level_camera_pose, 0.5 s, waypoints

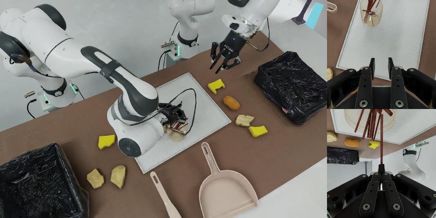R 65 773 481, 47 52 71, -84 -1 55, 2. L 215 704 623, -43 87 -26, -70 -13 70, 27. Camera 961, 0 85 52, 100 0 0
R516693370547552571416499555002 L554676406457587474430487570027

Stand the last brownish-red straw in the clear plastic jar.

R517703368547552571417500556000 L554676406457587474430487570026
